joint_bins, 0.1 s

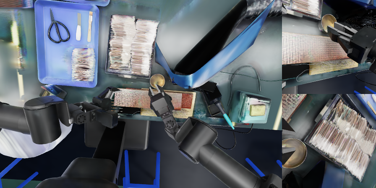R joints 98 -94 -51 -137 -74 17 -28, 286 -230 76, 49 30 -82, 53 -85 1, 23. L joints -42 33 -72 -135 43 68 -7, 228 -86 118, 0 -64 -77, -100 0 0, 104. Camera 447 -154 797, -25 -2 -97, 7 -100 1

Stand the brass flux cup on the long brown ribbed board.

129 127 128 128 127 125 125 52 128 129 128 127 128 128 128 248
